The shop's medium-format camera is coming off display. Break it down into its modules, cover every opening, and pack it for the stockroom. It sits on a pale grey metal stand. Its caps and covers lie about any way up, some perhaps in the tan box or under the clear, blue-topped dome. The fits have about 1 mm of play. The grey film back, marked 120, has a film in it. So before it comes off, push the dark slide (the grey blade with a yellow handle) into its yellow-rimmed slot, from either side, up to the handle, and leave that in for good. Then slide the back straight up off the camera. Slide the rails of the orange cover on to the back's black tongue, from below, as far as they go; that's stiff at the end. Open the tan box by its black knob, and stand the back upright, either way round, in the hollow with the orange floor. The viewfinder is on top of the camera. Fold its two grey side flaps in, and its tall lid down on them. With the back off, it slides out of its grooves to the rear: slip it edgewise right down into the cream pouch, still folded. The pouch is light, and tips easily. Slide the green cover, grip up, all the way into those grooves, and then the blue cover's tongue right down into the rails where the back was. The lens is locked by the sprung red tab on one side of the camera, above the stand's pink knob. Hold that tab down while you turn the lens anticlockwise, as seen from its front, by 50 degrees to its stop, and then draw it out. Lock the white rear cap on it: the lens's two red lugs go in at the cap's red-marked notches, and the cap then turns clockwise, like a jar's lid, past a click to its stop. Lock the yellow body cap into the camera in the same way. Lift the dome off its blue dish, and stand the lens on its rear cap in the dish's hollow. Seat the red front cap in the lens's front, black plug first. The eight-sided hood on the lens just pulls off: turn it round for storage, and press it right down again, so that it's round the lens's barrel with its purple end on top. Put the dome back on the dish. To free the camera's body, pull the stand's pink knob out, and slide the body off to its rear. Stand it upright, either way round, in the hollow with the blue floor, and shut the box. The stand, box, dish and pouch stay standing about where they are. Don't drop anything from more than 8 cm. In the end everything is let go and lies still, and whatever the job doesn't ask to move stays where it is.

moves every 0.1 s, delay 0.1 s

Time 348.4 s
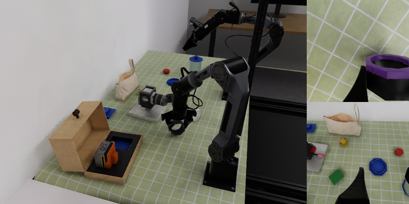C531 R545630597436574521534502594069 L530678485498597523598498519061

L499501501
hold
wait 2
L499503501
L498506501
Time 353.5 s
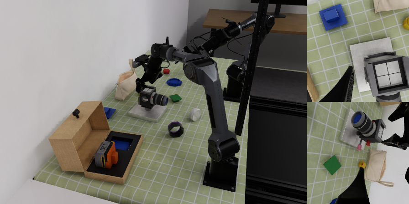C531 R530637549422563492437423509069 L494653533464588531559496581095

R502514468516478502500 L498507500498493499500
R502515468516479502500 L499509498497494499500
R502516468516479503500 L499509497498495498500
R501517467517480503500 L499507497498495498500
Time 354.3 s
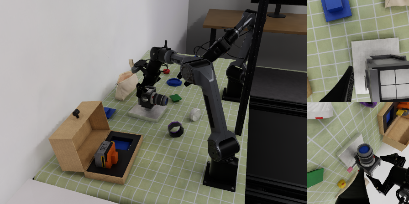C531 R530643523425562476453425453069 L493660534464590523549497587095

R485525480524488503500 L499503498499497499500
R479527490526493502500 L499501498
R475529499527496502500 L499500498499498500500
R472527508527500502500 L499500498
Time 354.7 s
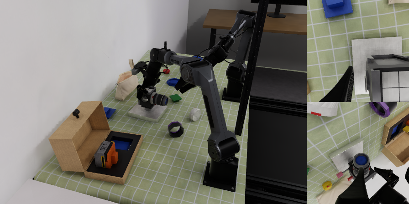C531 R526649514427565478463435433069 L493662534464591521547498588095

R474524514525502502500 L499500498
R477520516521503502500 L500499498
R481516516517504501500 L500498498
R485513516514504501500 L500497498
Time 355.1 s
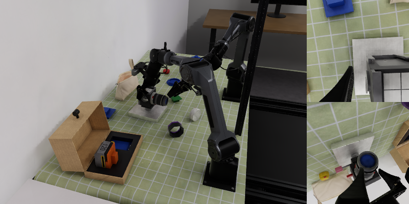C531 R518657515425566494465454419069 L492662534464591521546498589095

R487510516512504501500 L500498498
R489509516511504501500 L500498498
R490508515510504500500 L500498498
R491508515509504500500 L500498498
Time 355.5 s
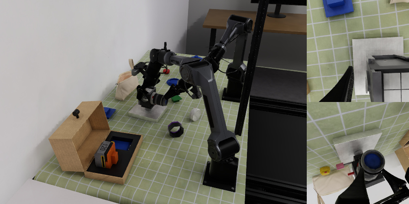C531 R514660516424566502464461415069 L492662534464591521546498589095

R491507516509504500500 L500498498
R491507516509504500500 L500498499
R493506515508504500500 L500498499
R495505513506503500500 L500498499
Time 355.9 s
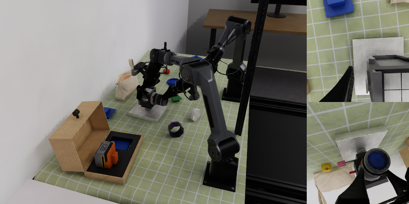C531 R512661518424565506463465414069 L492662534464591520546498589095

R497504511505503500500 L500498499
R497504510504503500500 L500498499
R498505510504503499500 L500498500
R498505510504502499500 L500498500
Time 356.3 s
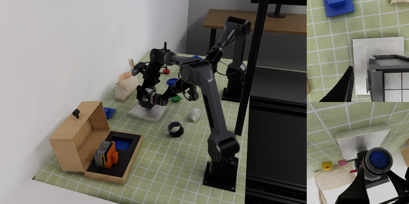C531 R512661518424565508463467413069 L492662534464591520546499589095

R498504510504502499500 L500498499
R498504510504503499500 L500498499
R498504510503503499500 L500498500
R498505510503503499500 L500498500
R499506510503503499500 L500498500
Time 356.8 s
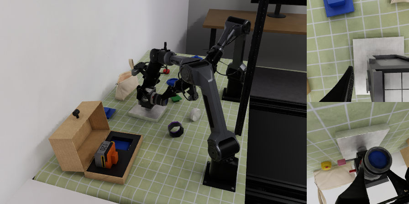C531 R511661518424564508463467413069 L492662534464591520546499589095

R499505510503503499500 L500498499
R499505510503503499500 L500498499
R499506510504502499500
R499506510504502499500 L500498500
R499505510504503499500 L500498500
R499505510504503499500
R499505510504503499500 L500498500
R499505510503502499500 L500498500
R499505510503502499500 L500498500
R499505510503503499500
R500505509503502499500
R500506509503502499500
R499505509503502499500
R499505509503502499500
R500505509503502499500
R500506509503502499500
R500505509503502499500
R500505509503502499500 L500506501
R500505509503502499500 L499511501
R499505509503502499500 L499514501
R500506509504502499500 L499515502
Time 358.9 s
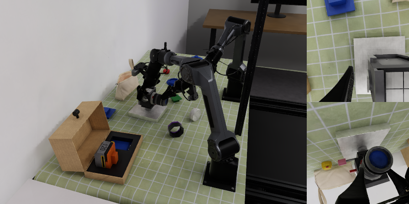C531 R511661518424564508463467413069 L492663533464591519545499589095

R500505509503502499500 L499514502
R500505509503502499500 L499514502
R500505509503502499500 L499513502
R500506509503502499500 L499514503
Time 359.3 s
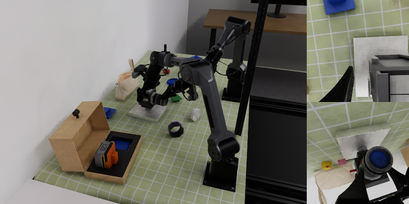C531 R511661518424564508463467413069 L492665533463591520545499589095

R500506509503502499500 L499514503
R500505509503502499500 L499514503
R500505509503502499500 L500511502
R500505509503502499500 L500511501
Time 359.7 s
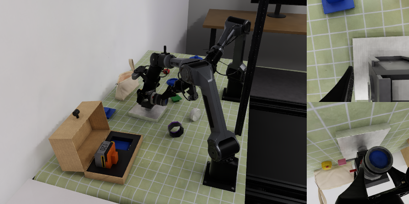C531 R511661518424564508463467413069 L492667534463591520545498589095

R494510510503502499500 L500510500
R489514511503502499500 L500510500
R487515509503502499500 L500510500
R489512505 L500510500
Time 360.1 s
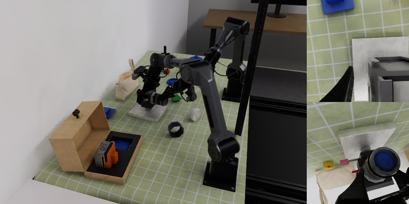C531 R510663520424564510462469413069 L492667534463590521545498589095

R490509502 L500510500
R490507501 L500510500
R491507501 L500510500
R493505501 L500509500
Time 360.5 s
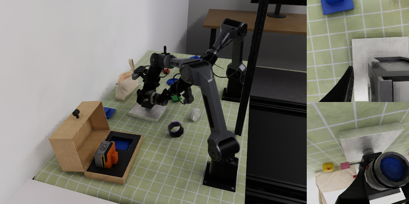C531 R507667522425565512461471413069 L492667534463590521545498589095

R493505501 L500508499
R492505501 L501506499
R493505501 L501505499
R495503501 L501505499
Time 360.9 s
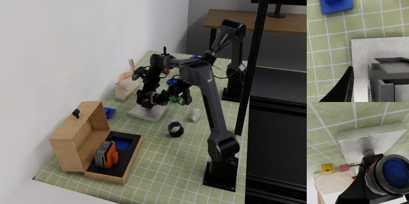C531 R505668522425565512461471413069 L492668534463590521545498589095

R497501500 L501505499
R497501500 L501505499
R498501500 L501505499
R498501501 L501505499
R498501501 L501504499
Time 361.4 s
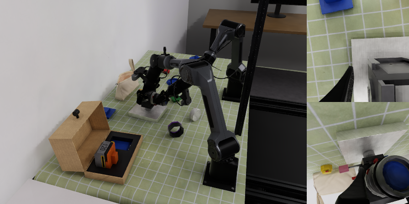C531 R504669522425565512461471413069 L492669534463590521545498589095

R498501501 L501503499
R498501500 L501502499
R498501500 L501502499
L501502499
L501502499
L501502499
R499500501499501500460 L501502499
R499500501499501500460 L500502499
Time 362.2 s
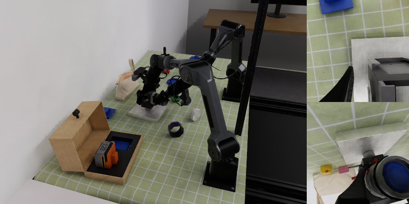C531 R504669522425565512461470413062 L492669534463590521545498589095

R500500500500500501460 L501502499
R500500500500500500460 L500502499
R500500500500500500460 L501502499
R500500501501500500460 L500502499
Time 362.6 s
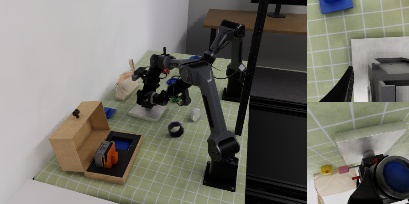C531 R504669522425565512460469414052 L492669534463590521545498589095

L500502499
L500502499
L500502499
L500502499
L500502499
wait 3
R500500501503500499490
R500500501506500497490
R500500501509500496490
R500500501510500495490
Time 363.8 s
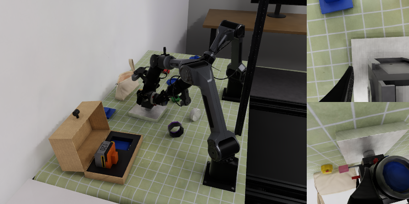C531 R504669522426565514460473413052 L492669534463591521545498589095

R500500502513500494490
R500500502516500493490
R500500503519500492490
R501500503520500492490
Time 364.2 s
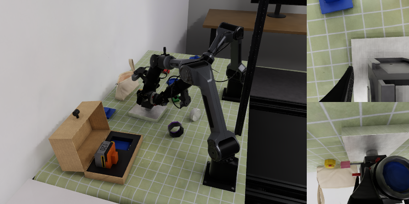C531 R504670522430568524457487411052 L492669534463590521546498589095

R501500504520499492490
R501499504519498492490
R501499504514498494490
R501499504509498496490
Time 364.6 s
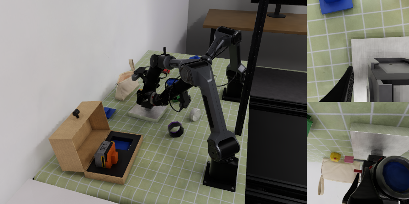C531 R504671522436568536456507410052 L492669534463590521545498589095

R500499503505499498490 L501502499
R500499503503499499490
R500499502
R500499502
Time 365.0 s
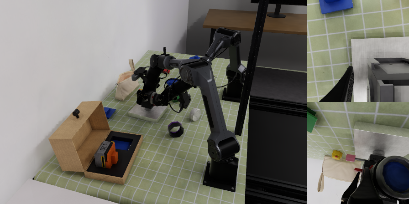C531 R504671522437568539457512410052 L492669534463590521545498589095

R500499502
R500499502
hold
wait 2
R500500501502499500514
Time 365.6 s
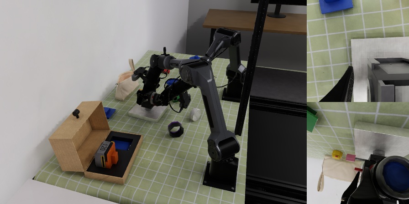C531 R504671522437568539458512410052 L492669534463590521545498589095

R500500501501499500509
R500500501501500500507
hold
R501502500
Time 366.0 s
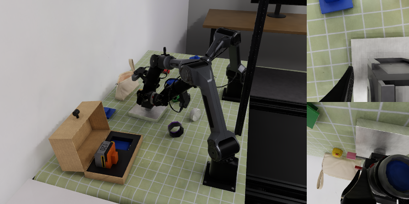C531 R504670523437566540459515410060 L492669534463590521545498589095

R501502499
R500502498493500503500
R500503498487500505500
R500503497481501507500
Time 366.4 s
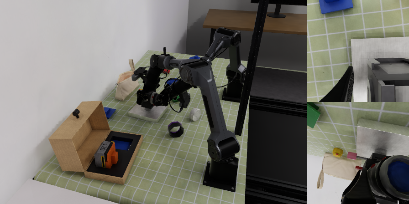C531 R504671523436566539459514410060 L492669534463590521545498589095

R500500495477501509500
R500499494476501509500
R500499494477501509500
R499499494477501509500
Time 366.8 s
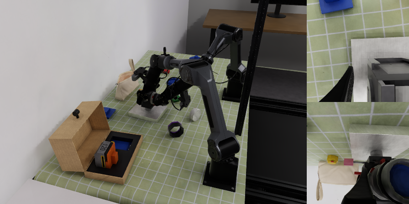C531 R504671523431567526459493409060 L492669534463590521545498589095

R500499495477501509500
R500499495482501506500
R501498496488501503500
R501498497493501501460
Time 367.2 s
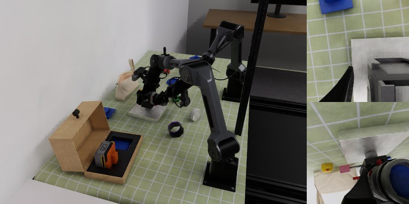C531 R503670523425564515461474412060 L492669534463590521545498589095

R502499497495501500460
R503499499496501499460
R503499498496501499460
R503499498496501500460
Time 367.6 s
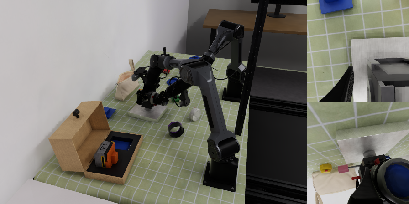C531 R503670522424564513461473412052 L492669534463590521545498589095

R503500499495502500490
R503500499495502499490
R503499498496502499490
R503499498496501499490
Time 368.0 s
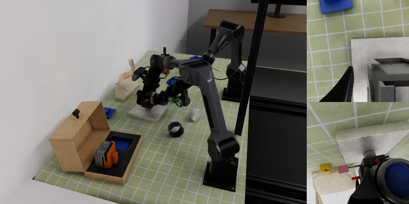C531 R503670522424564513461472412052 L492669534463590521545498589095

R503499498496502500490
R503499498496502500490
R503499499495502499490
R503499499496501499490
R503500498496501499490
R503499498496502500490
R503499498496502500490
R503499499496502499490
R503499499496501499490
R503499499496501500490
R503499499496502500490
R503500498496502499490
R503500498496502499490
R503499498496501500490
R503499498496502500490
R503500499496502499490
R503499498496502499490
R502499498496501500490
R502499498496502500490
R503499499496502499490
R503499498496501499490
R502499500502501498490
R501499501508501496490
R500499502513501494490
R500499502517501493490
R500499502518501492490
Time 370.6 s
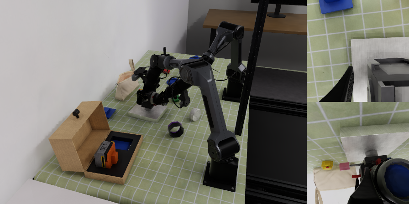C531 R503670522427566519461483410051 L492669534463590521545498589095

R500498503518501492490
R500498502515501493490
R500498502512501494490
R500498502509501495490
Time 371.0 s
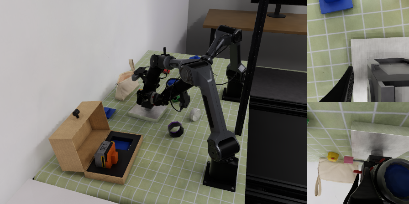C531 R503671523433567533460505408051 L492669534463590521545498589095

R500498501508501496490
R499498501508502497490
R499498501508502497490
R499498501504501498490
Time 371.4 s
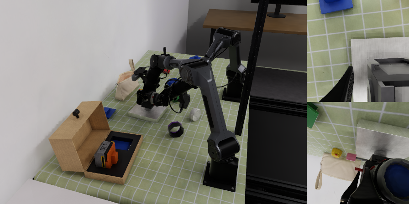C531 R503672523436566540460517410051 L492669534463590521545498589095

R499498500
hold
R499498500
hold
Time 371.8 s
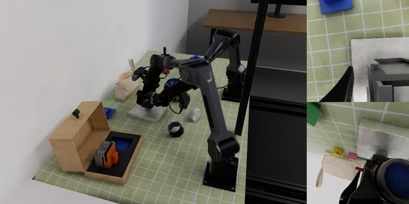C531 R503672524437566542460520410051 L492669534463590521545498589095

R499498500
hold
hold
hold
hold
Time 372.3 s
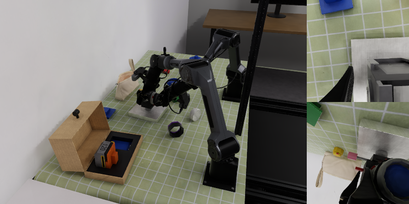C531 R503672524438566542460520410051 L492669534463590521545498589095

R500499500497500502490
R501499499495500503490
R503500498495500503490
R506500497496500502490
R508499495497500502490
R510500494497501501490
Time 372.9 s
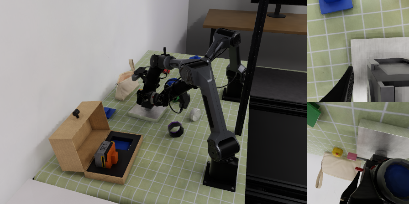C531 R503672524437566541461518410051 L492669534463590521545498589095

R510500495497501501490
R511500495
R513500495
R513500494
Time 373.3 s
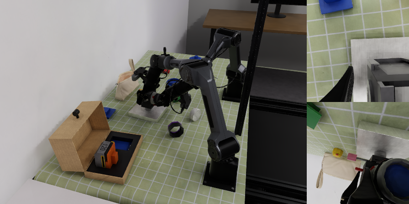C531 R505672523436566540461517410051 L492669534463590521545498589095

R514500494
R514500494
R514501494
R511501495
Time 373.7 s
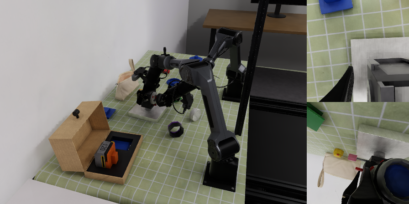C531 R507671522436565540461517410051 L492669534463590521545498589095

R509502496
R507502497
R507502497
R507502497
R507502497
R507502497
R507502497
R507502497
R507502497
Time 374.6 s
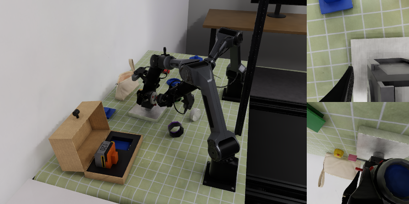C531 R508671521436565540460517410051 L492669534463590521545498589095

R505501497
R503500498
hold
hold
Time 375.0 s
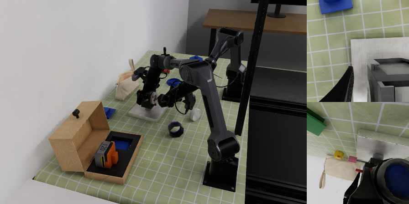C531 R509671521436566540459515410051 L492669534463590521545498589095

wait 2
L500491499
L500482499
R506497506494505499490 L500473499
R511494514489510499490 L500466499
R515490519484514499490 L499471500
R514488523482516499490 L498475504504499502500
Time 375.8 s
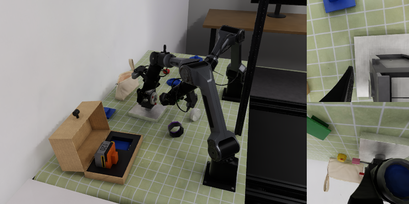C531 R512669523439569539454509411051 L493666532465592516546502589096

R512486525481517499490 L496476507506499503500
R511485525481517500490 L496477507506499503500
R510484525481517501490 L495476507506499503500
R509483526481517501490 L495477507506499504500
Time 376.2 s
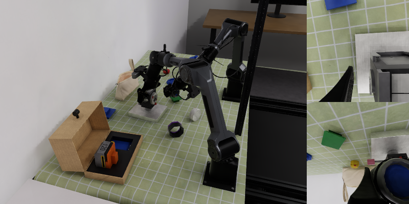C531 R517663532446577535439493421051 L493666532466593515546502589096

R507480527481517503490 L495477508507500504500
R505478528481517504490 L495477508507500504500
R503476530482517505490 L496477507506500504500
R502475532482517506490 L496477507506499503500
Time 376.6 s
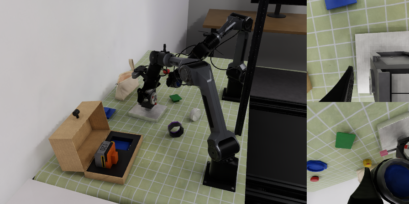C531 R520656543450582530425477438051 L493666532466593515545502589096

R501474533483517507490 L496477507506499503500
R500474534484516508490 L495477507506500504500
R498481524489512507490 L495477507507500504500
R499481525490512507490 L495477507507500504500
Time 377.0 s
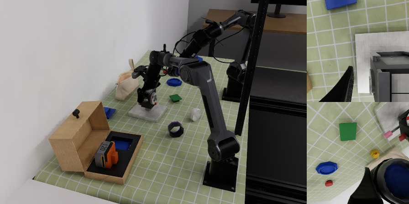C531 R521648553450583525418464457051 L493666532466593515545502589096

R499479528489513508490 L496477507506499504500
R499482524490511507490 L496477507506499504500
R500481526490512508490 L496477507506500503500
R501480529490514509490 L496477507506500504500
